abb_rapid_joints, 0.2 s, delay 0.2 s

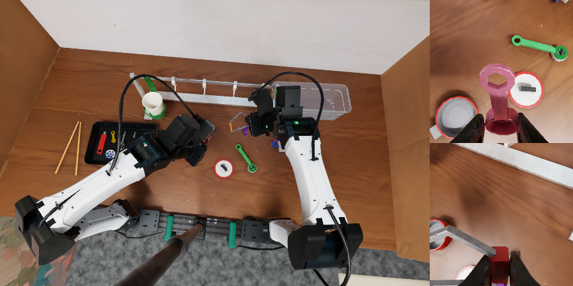R joints 10 82 71 -45 -23 -11, 348 -135 224, 44 45 -78, 50 -84 -21, 12. L joints -43 75 61 -41 4 -6, 246 9 204, 40 -44 -80, -64 -76 11, 22. Camera 17 -44 871, 34 2 -94, 10 -100 1
T_ROB_R: MoveAbsJ [9.8,82.2,70.6,-45.3,-23.3,-11.3], vmax, fine, tool0;
T_ROB_R: g_MoveTo 11.9;
T_ROB_L: MoveAbsJ [-42.9,74.8,60.5,-40.8,3.9,-6.3], vmax, fine, tool0;
T_ROB_L: g_MoveTo 22.4;

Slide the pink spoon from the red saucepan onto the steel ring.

T_ROB_R: MoveAbsJ [7.0,84.1,80.0,-56.9,-36.5,-16.1], vmax, fine, tool0;
T_ROB_R: g_MoveTo 0.0;
T_ROB_L: MoveAbsJ [-47.6,69.1,54.7,-22.7,5.8,-8.7], vmax, fine, tool0;
T_ROB_L: g_MoveTo 0.0;
